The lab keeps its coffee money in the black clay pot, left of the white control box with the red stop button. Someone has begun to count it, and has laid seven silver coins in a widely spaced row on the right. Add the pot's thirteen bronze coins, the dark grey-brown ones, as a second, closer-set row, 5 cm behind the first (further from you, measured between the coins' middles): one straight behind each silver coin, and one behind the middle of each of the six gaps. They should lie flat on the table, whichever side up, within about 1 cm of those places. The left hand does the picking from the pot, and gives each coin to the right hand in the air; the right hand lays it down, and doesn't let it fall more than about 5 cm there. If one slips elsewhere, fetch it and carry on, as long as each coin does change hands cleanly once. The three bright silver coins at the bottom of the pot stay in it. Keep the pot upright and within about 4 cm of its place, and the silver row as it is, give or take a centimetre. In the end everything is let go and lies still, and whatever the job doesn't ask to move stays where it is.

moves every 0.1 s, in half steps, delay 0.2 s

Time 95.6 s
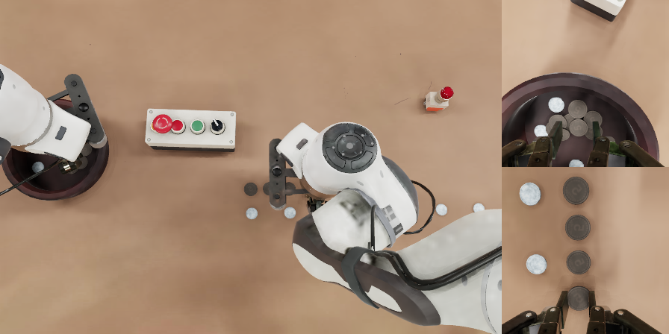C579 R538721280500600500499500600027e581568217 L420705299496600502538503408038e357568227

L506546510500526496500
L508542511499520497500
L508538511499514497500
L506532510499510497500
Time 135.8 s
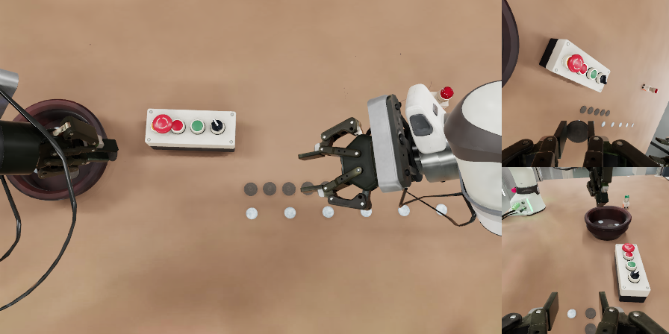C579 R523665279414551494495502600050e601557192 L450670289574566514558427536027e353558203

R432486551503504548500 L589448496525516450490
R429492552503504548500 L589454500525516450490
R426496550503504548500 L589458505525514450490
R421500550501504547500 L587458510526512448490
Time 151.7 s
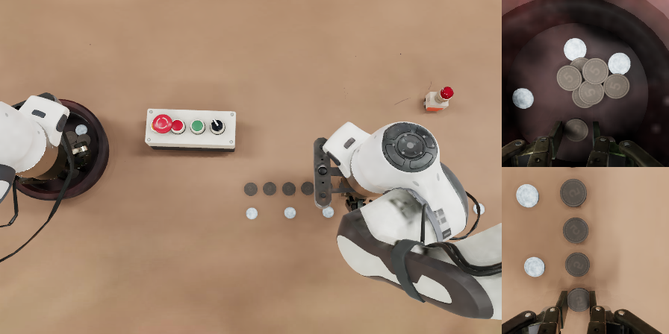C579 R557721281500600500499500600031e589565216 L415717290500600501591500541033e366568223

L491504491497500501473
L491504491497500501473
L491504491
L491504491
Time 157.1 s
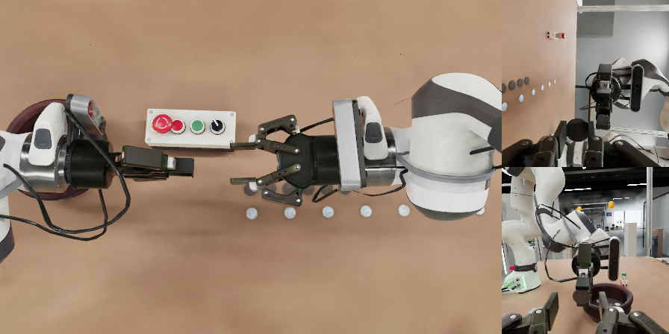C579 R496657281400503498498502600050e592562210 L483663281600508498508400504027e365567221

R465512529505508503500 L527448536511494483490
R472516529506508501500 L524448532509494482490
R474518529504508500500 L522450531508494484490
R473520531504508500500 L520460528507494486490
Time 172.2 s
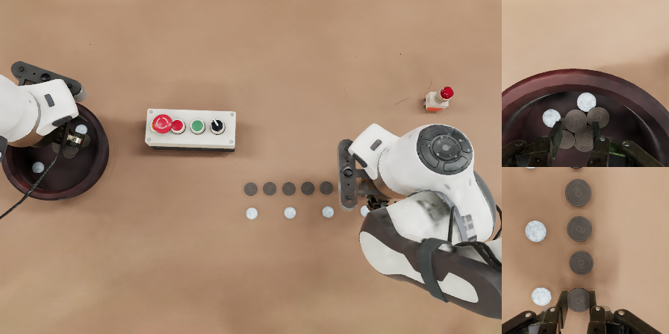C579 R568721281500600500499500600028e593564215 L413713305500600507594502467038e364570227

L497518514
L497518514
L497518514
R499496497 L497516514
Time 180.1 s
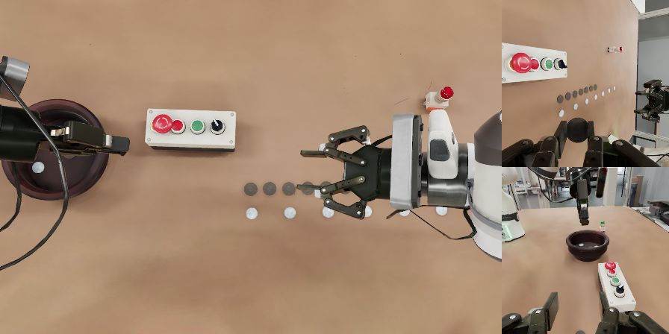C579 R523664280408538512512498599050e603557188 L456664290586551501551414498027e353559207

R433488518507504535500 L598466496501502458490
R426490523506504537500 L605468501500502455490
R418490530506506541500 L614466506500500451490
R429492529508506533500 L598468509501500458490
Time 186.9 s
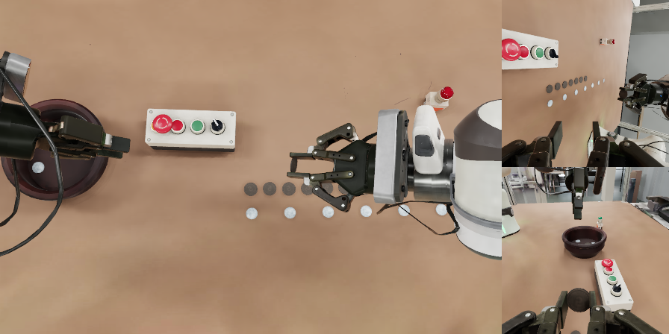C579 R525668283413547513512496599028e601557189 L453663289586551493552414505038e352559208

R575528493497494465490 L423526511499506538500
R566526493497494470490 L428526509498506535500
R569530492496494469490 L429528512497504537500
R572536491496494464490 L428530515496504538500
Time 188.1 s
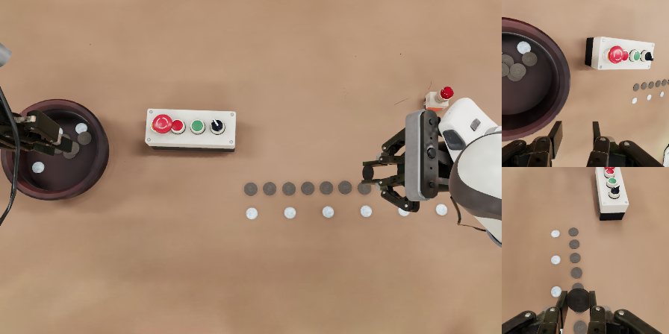C579 R558683282448585507507495600028e603556183 L425674291547587487588453505038e349558206

R553570497493492461490 L453558523491508540500
R541566498492492467490 L462550521492508534500
R538578501491492464490 L465558521490508538500
R540588505491492460490 L465564521490508542500
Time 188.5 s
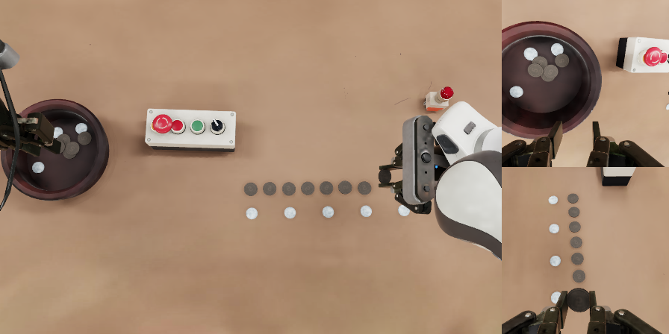C579 R567689281464593507505495600028e602556184 L418680292530594484595470505038e351559209

R531576505490494466490 L475552519491508536500
R523582503490494466490 L482562518491506531500
R519580503489492468490 L483568516493506528500
R517578506491492469490 L477572515494506526500
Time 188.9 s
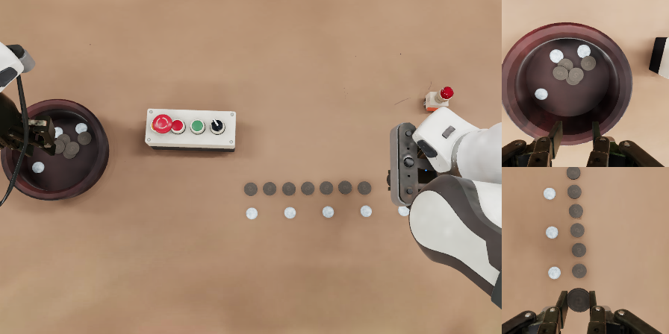C579 R574697281482598505503496600028e600557189 L413688293514597481599487503038e354562215

R508564506492494480490 L484556514495506520500
R502560510493494487490 L490536515496506513500
R501556512493496492490 L496518516497504510500
R503554513493496492490 L497508514498504508500
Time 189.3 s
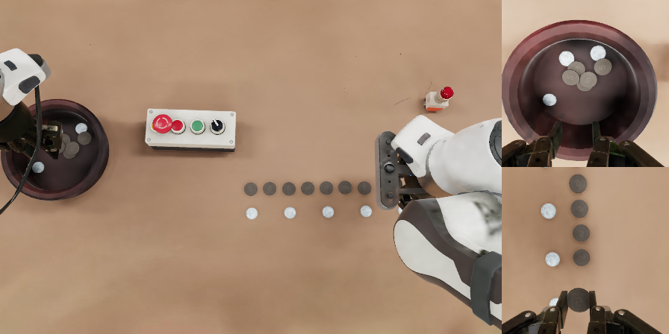C579 R577705280496600503501497600028e598558196 L410697294504598479600497503038e357564221

R500552513492496494490 L496504512499504506500
R498544513494496495490 L496506509497504505500
R497542514493496496490 L496506507497504505500
R496540512493496496490 L499508506
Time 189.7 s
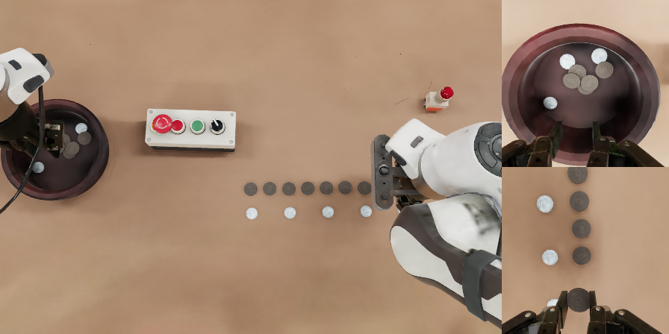C579 R578709280499600503501497600028e598559201 L410696295502598479600498502038e358565222

R496542512493494496490 L502508505
R498538513495494497490 L501504503
R499540511494496499490
R499540511494496499490
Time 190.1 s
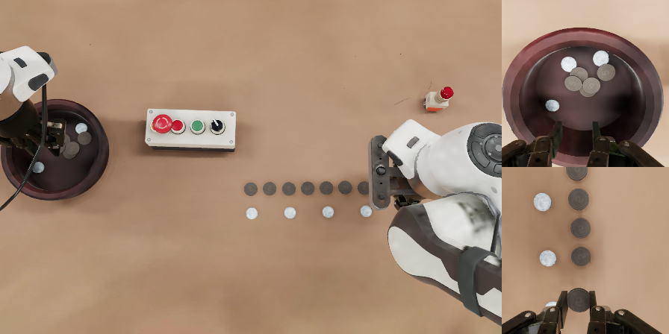C579 R578712280499600503501497600028e598559203 L410698296500598478600500501038e359566223

R497536510494496499490 L499496497
R497532510494496499490 L499496497
R496528509492494498490 L499496497
R496526509493494496490 L499496497
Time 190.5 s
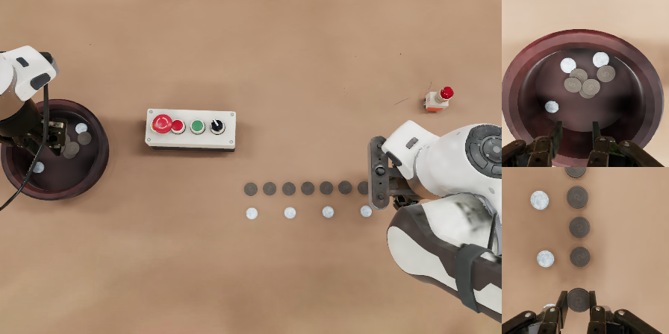C579 R578713280499600503501497600028e597560205 L410698296500597478600500501038e360567224

R496526509495494497490 L499496497
R496526507492496498490 L499496497
R497526505492496498490 L499496497
R499522502494498499490 L499496497
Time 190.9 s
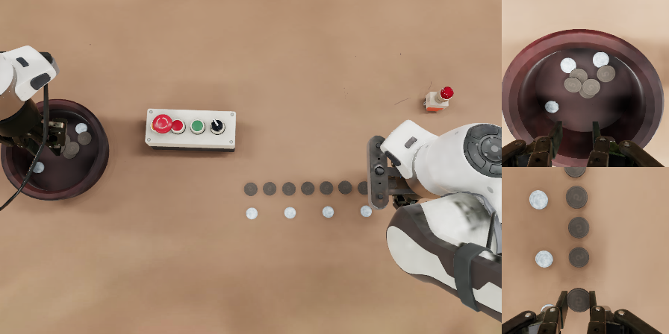C579 R578714281499600503500497600028e597561207 L410698296500597478600500501038e359567224

R500516500 L499496497
R502508496 L497498496
R504498497 L498500495
R504492496 L498500495
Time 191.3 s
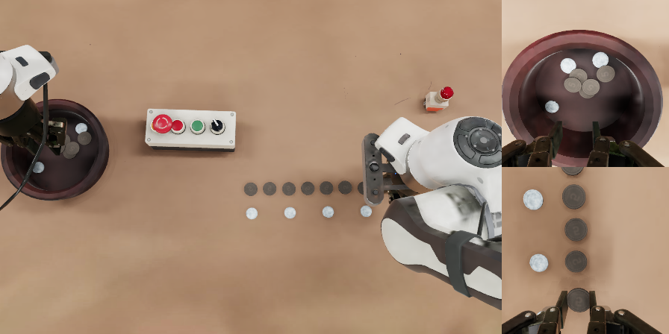C579 R577717282499600500500500600028e597562210 L410698296500598478600500501038e359566224

R504490497 L498502495
R504490497 L498502495
R504490497 L497502496
R504490497
R504490497
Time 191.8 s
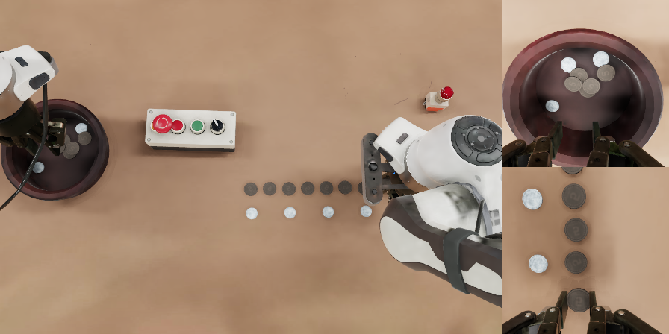C579 R577718282499600500500500600028e596562211 L410697296500597478600500501038e359566224

R504492497
R503494495
R503498495
R502500492
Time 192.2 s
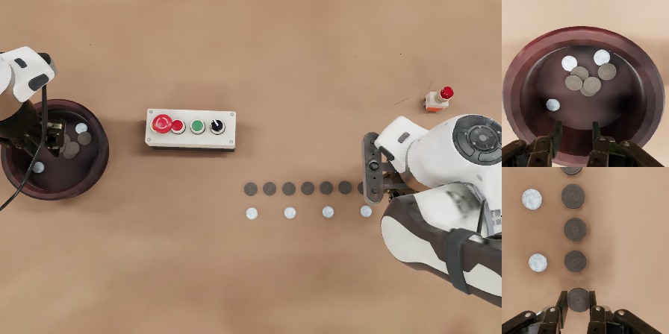C579 R577716282500600500500500600028e597562211 L410697295500597478600500501038e359566223

R502502492
R501502494
hold
hold
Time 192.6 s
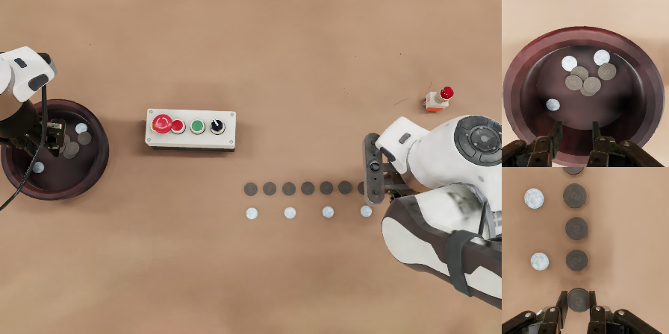C579 R578716281500600500499500600028e597562210 L410697295500597478600500501038e359566223

hold
hold
R498506504 L496506507505486498500
R498512504 L492512512510470498500
R498516504 L487516512513458497500
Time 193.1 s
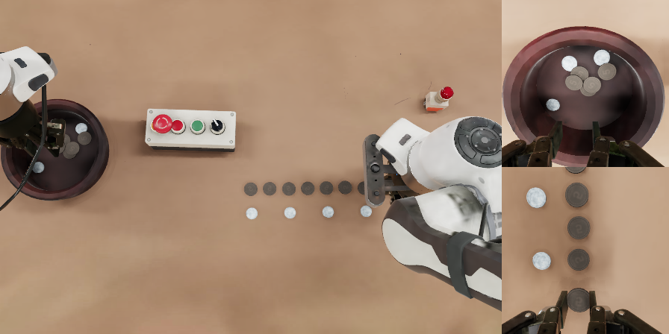C579 R578716281500600500499500600028e597562210 L410698296500598478600500501038e359566223

R496520503 L484516510513452497500
R496522503 L486516506513450496500
R496524503 L491514504512448495500
R496526504 L495514502512448495500
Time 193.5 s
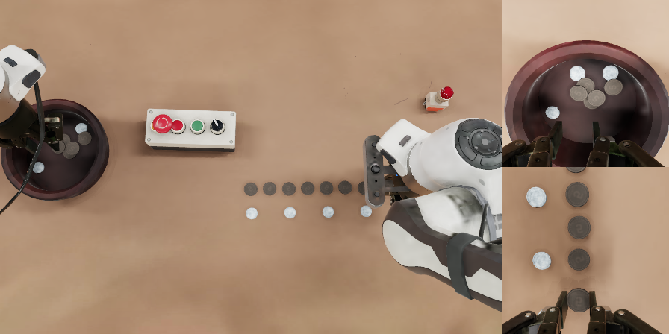C579 R578717281500600500499500600028e597562210 L408700298503599485598500519038e358566222

R495526506 L497514501512446495500
R495528506 L499514502513446493500
R494528508 L502516501513448493500
R494530508 L503516499513448493500
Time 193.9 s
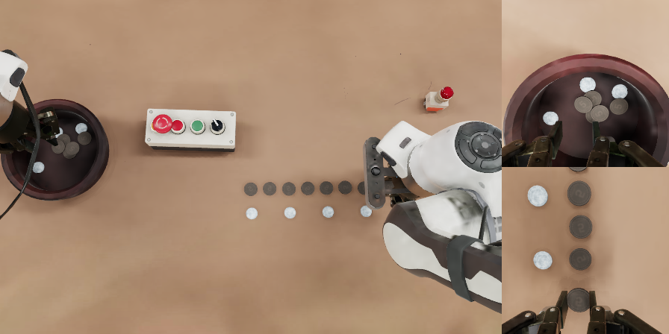C579 R578717280500600501499499600028e597562210 L406703300506600494590497543038e357565221

R494530508 L504516497512448495500
R494528508 L504516497513448496500
R494528508 L503516499513448496500
R494526508 L502524501511458496500
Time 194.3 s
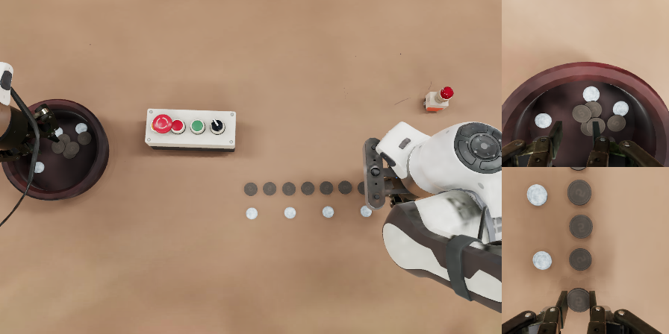C579 R578718280500600501499499600028e597562211 L405707301509599505574490566038e358564220

R494524508 L501530503507470499500
R494522508 L499534506506480501500
R494516508 L499534511504486502500
R495510511 L499534511503490504500
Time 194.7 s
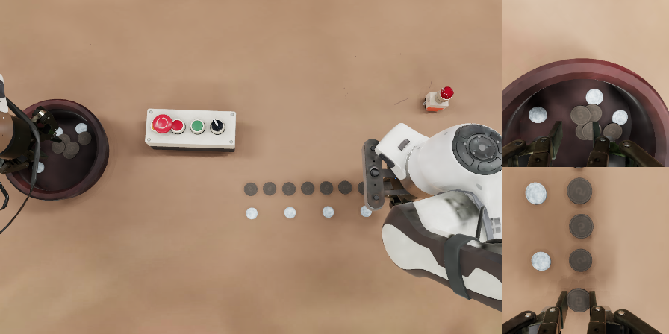C579 R578720280499600500498500600028e596563212 L406709300510599512561485578038e359565220

R496502509 L501532512501494503500
R496498507 L501528512
R497496501 L503524513
R499494497 L503520513
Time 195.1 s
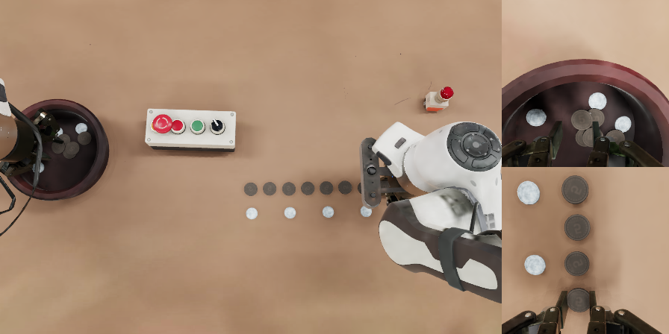C579 R578722282499600500499500600028e596564215 L406712300509599513558484580038e361566221

R500496496 L503518513
R500496496 L504518513
R500496496 L504518513
R500496496 L504518513
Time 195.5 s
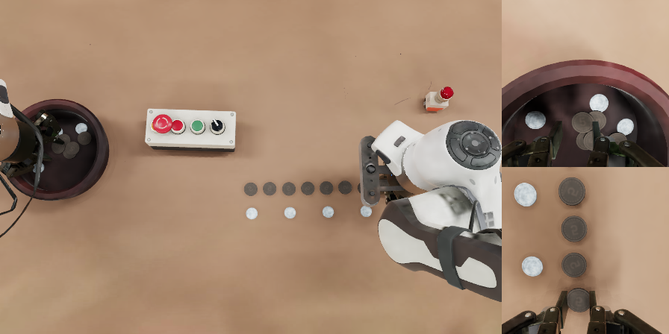C579 R577722282499600500499500600028e596564215 L405713300509599513558484580038e361566222

R502496496 L504516513
R502496496 L504516513
R502496496 L504516513
R502496496 L504516513
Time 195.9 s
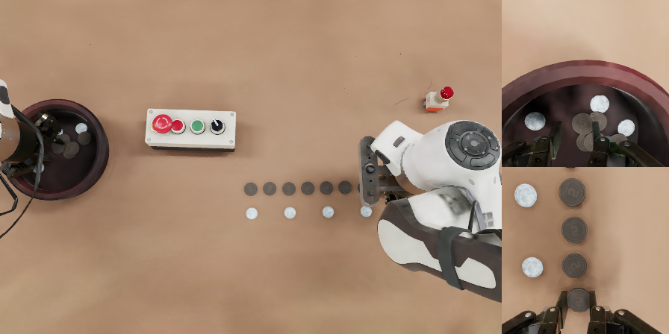C579 R577722282499600500499500600028e596564215 L405714300509599513558484580038e362566223

R502496496 L506516514
R502496496 L505514512
R502496496 L504510509
R501496498 L504504504
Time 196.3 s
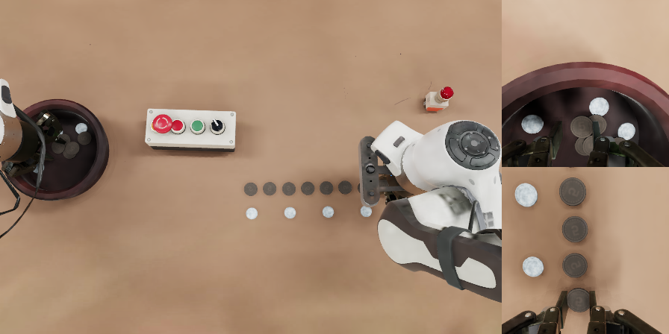C579 R577722282499600500499500600028e596564215 L406716301509599513558485580038e363567224

R501496498 L503502504
R501496498
R501496498
R502498496
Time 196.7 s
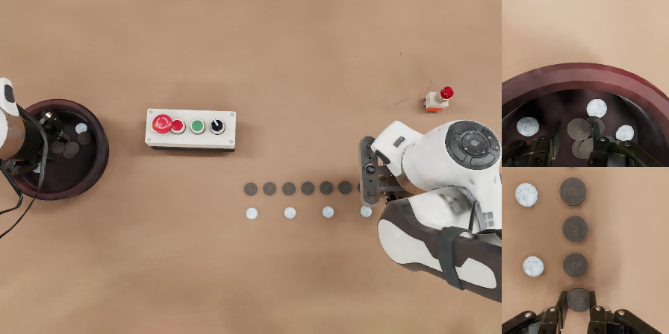C579 R577722282500600500499500600028e596564215 L406716302508599513558484580038e363568225

hold
hold
hold
hold
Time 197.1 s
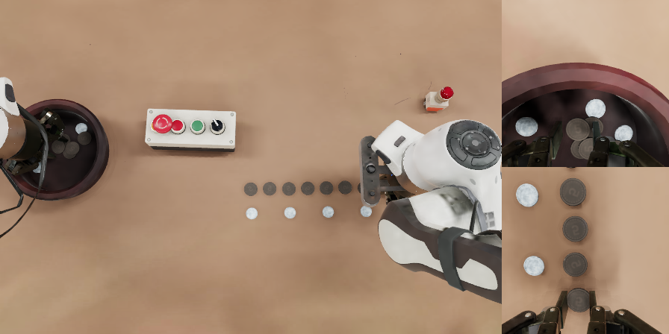C579 R577721281500600500499500600028e596564215 L406716302508599513558484580038e363568225

hold
hold
hold
R499500502500500500514 L501502498500500500462
R499500502500500500510 L501502498500500500462
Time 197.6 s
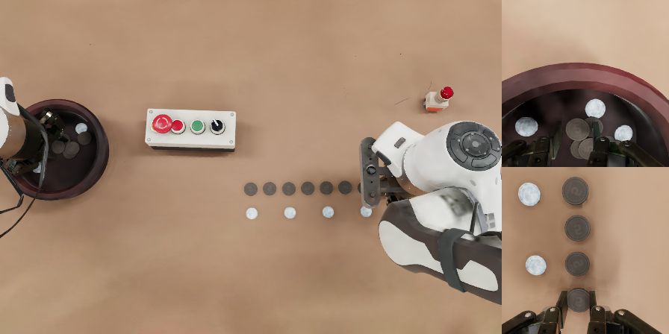C579 R578721281500600500499500600028e596564214 L406716302508599513558484580038e364568225

R499500502500500500510 L501502498500500500462
L499496497500500500473
L499496497500500500473
L499496497500500500473
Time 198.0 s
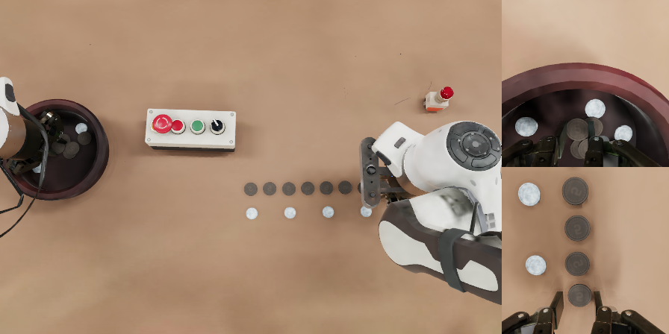C579 R578721281500600500499500600038e596564214 L406716302508599513558484580027e364568225

L499496497
L499496497
L499496497
L499496497
L499496497
L499496497
L499496497
L499496497
L499496497
L499496497
L499496497
R499494502500500500512 L498492495
R499488502500500500512 L498486495
R499466502500500500512 L497462492499506502490
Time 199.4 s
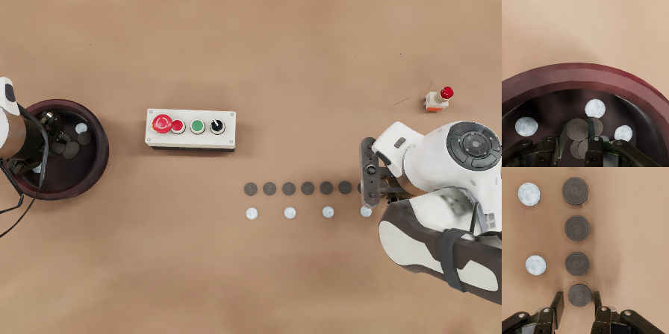C579 R578721281500600500499500600039e596563214 L406716302508599513558484580027e363568224

R500446500 L496440491499512502490
R499420497 L495422488498522504490
R497400496 L495410488497534505490
R491394496500500518500 L496410491496542507490
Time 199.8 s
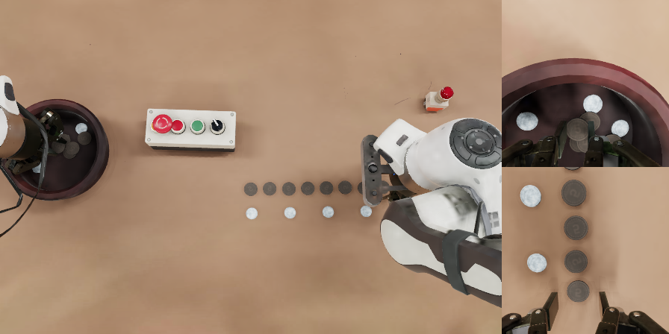C579 R578718282500600500499500600050e597562211 L407713302508599513559484579027e362567222

R482398495499500533500 L497412492496544507490
R472408493499496547500 L509410496504540493490
R470416492500496549500 L519406498510534476490
R462424495501498552500 L533408492513530462490
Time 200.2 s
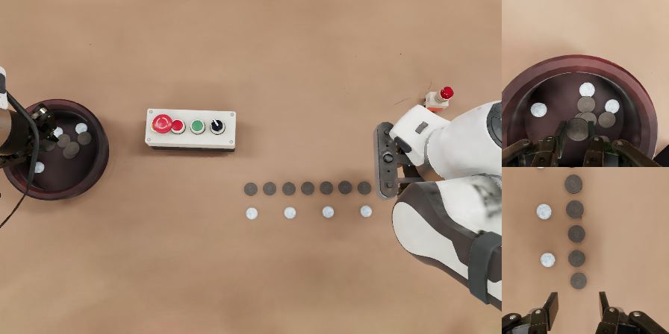C579 R576701282489599500500500600050e599558197 L408699301509599511573486567027e356562214

R450426497501498552500 L538410483516526454490
R434426503500498554500 L547414479520524452490
R420424507502498555500 L555418476522522453490
R409424512502498555500 L564424474523522454490
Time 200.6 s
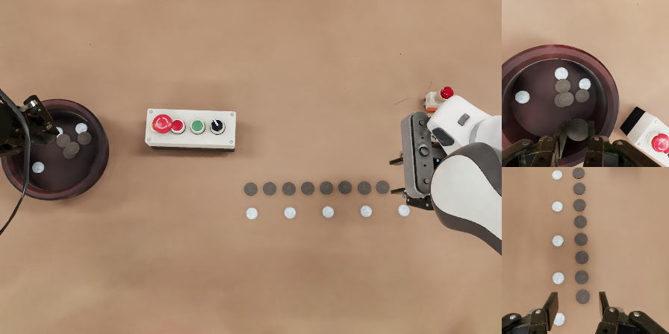C579 R571691281468595499500501600050e601557188 L415687301529595513576469557027e352559208

R405426515503498555500 L575428475525522454490
R404432517503498553500 L579438477523520458490
R406438518503498551500 L581446478522518460490
R423452520504500540500 L564458483518516469490
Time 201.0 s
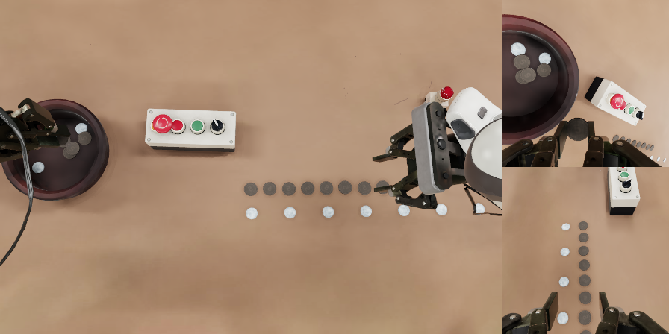C579 R559681281444583498500502600050e603556185 L426676297554583516570445546027e348557201

R423458520504500538500 L568458485518516469490
R419460522503502539500 L578456488517516466490
R426466523504500538500 L573458492516514468490
R422470526504502538500 L580460493517514466490
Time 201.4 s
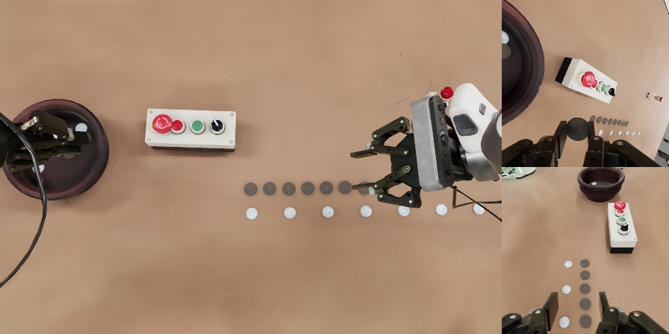C579 R545672281427568498499501600050e604556186 L438670292570569517561429535027e348557199

R418476530503502539500 L586464494517514466479
R423482533502502537500 L580472497516512468488
R419488533502502537500 L585480500516514468500
R500500500500500500500 L500500500500500500500
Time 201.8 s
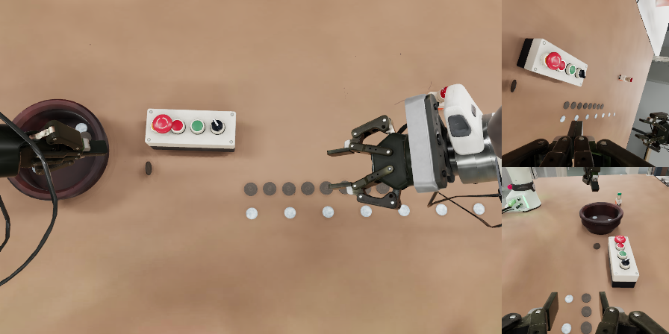C579 R534665280415553498498501600050e603557187 L450664289583554516549417526000e349557200

R500500500500500500500 L500500500500500500500
R509498504 L491498504
R503494508 L496494503
R502496505 L495494502
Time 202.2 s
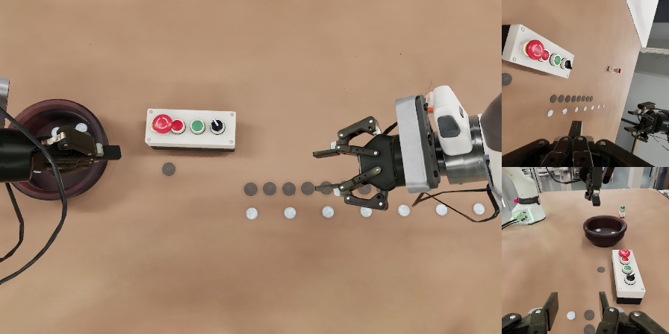C579 R531664280413550496497501600050e603557189 L453663287585551514546415525000e350557201

R502498505 L496494503
R502498505 L495494502
R502498505 L496498503504504515538
R502498505 L496502504503508530538
R500498504 L498512508503510544538
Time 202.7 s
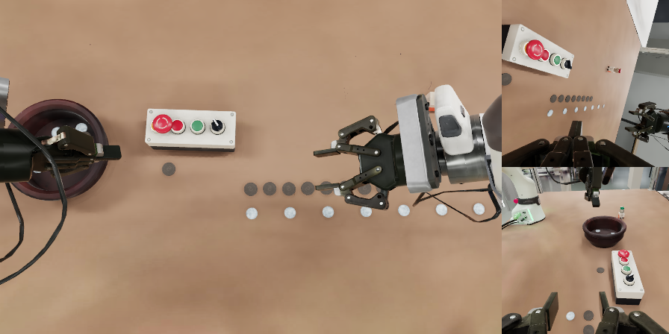C579 R531664280413550497497501600050e603557188 L453663287585551513547415525000e350557200

L505516516504510547526
L513528518504510547514
L517544520503510548500
L521562524503510551500
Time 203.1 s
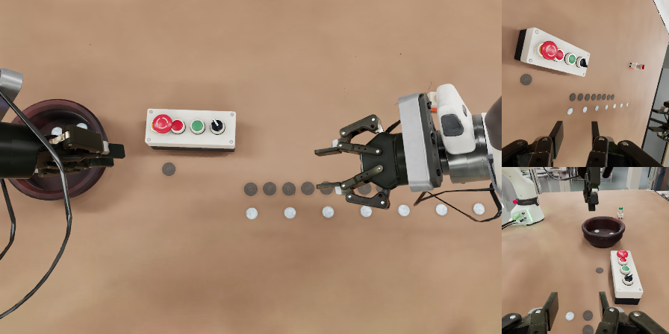C579 R531663280413550497497501600050e603557188 L452664286574567508565427521037e350557200

L526574529503510551500
L533582532503510548500
L538586532503512548500
L538592530501512547500
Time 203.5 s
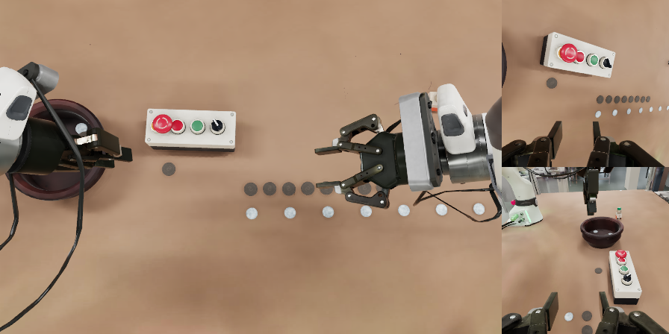C579 R531663280413549498498501600050e603557188 L453670286554584505583446516038e354558203

L535594529498514548500
L529596530497514550500
L527596531499514551500
L524596532499512551500
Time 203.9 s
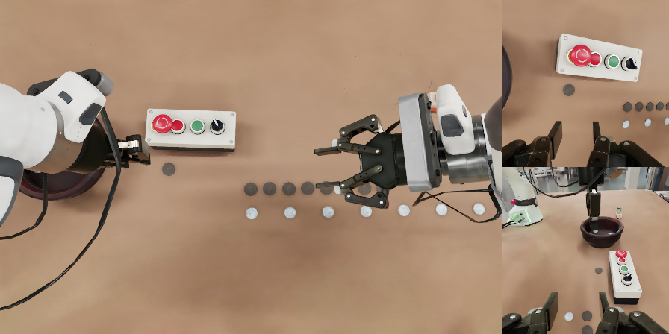C579 R531663280413550498498501600050e603557188 L457681287532595504594468509038e364563211

L521590530500512549500
L517574529500510540500
L512566529500506527500
L509556527501502516500
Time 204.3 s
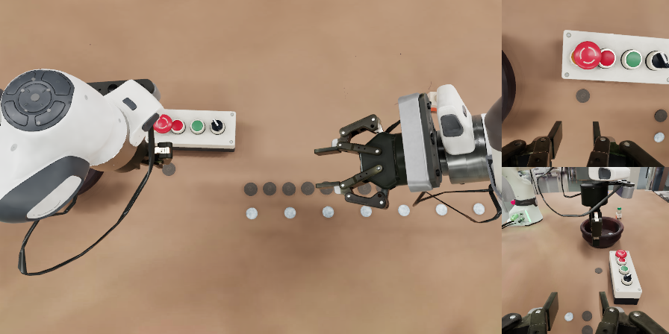C579 R531663280413550498498501600050e603557188 L460693289509600501600491503038e375570218

L501548525502502510500
L496542521501500507500
L497536519501500507500
L500534518502502505500
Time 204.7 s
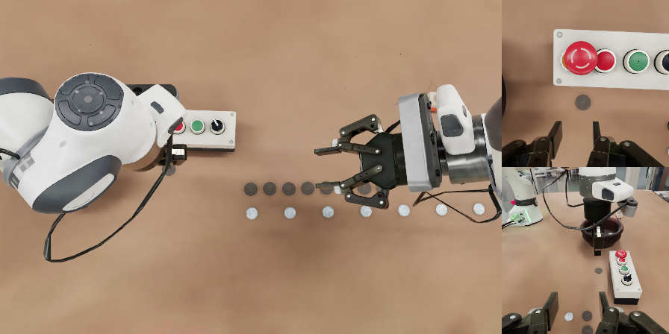C579 R531663280413550498498501600050e603557188 L462700290503600501600497501038e382575221

L500534518502502505500
L502536519
L502536519
L502532519
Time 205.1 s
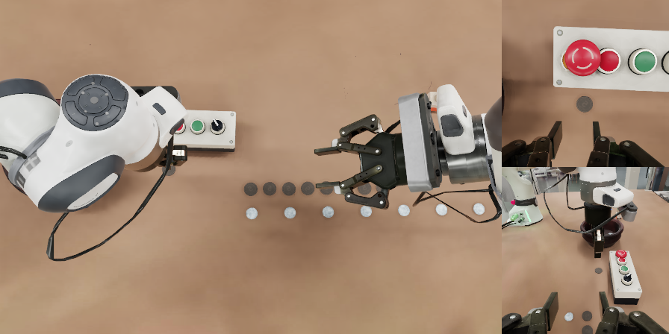C579 R531663280413550498498501600050e603557188 L461703290502600500600498501038e383576222

L504526520
L504522520
L504518520
L502518519
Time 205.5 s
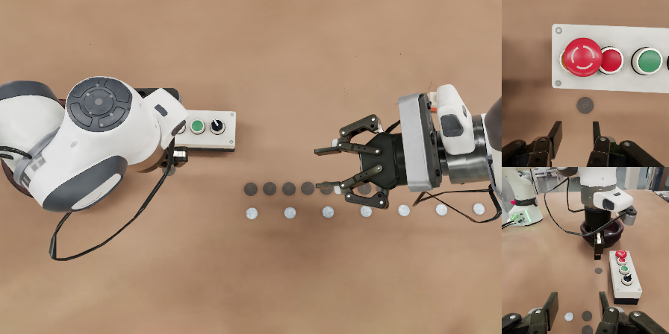C579 R531663280413550498498501600050e603557188 L461704290501600500600499501038e383577223

L502518519
L501518516
L503514513
L502508505
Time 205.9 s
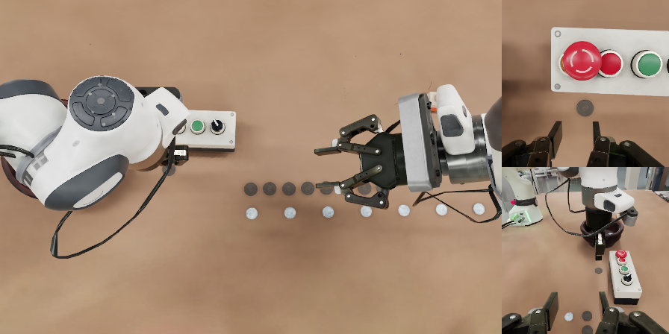C579 R531663280413550498498501600050e603557188 L461706291500600500600500501038e384578223

hold
L501496498
L499494497
L496494498
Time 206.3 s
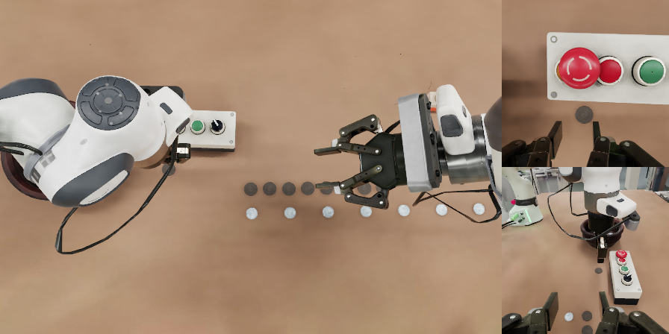C579 R531663280413550498498501600050e603557188 L462707293500600501600500500038e385579224

L496496498
L495496497
L496496496
L497496496
L497496496
L497496496
L501518489
L504540484
L505542482
L504554487
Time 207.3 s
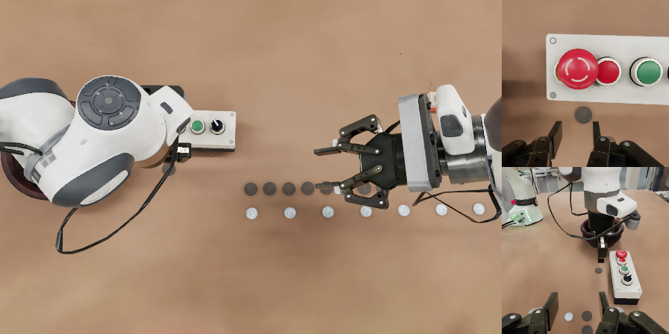C579 R531663280413550498498501600050e603557188 L462707292500600501600500500038e386580224

L505558494
L505556498
L504552500
L504542500
